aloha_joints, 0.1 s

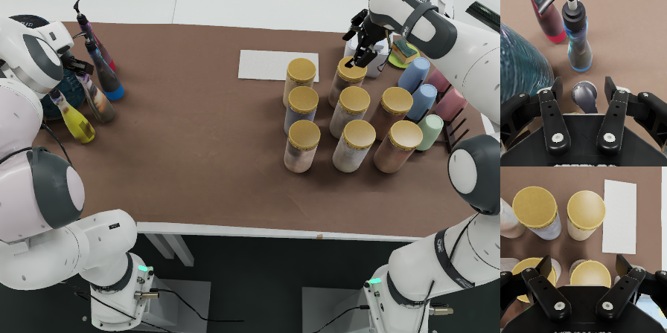R joints 11 0 -3 -111 27 120 -95, 580 -221 261, 11 42 -90, 99 4 13, 88. L joints 22 -21 -8 -141 -30 143 53, 515 537 227, 47 -10 -88, -24 -97 -1, 56. Camera -196 18 1077, 44 2 -90, 5 -100 0
[0.383, -0.361, -0.132, -2.464, -0.527, 2.496, 0.918, 0.64, 0.198, -0.005, -0.046, -1.944, 0.471, 2.095, -1.663, 1.00]

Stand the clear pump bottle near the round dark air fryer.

[0.366, -0.355, -0.125, -2.466, -0.559, 2.516, 0.921, 0.82, 0.198, -0.005, -0.046, -1.944, 0.471, 2.095, -1.663, 1.00]
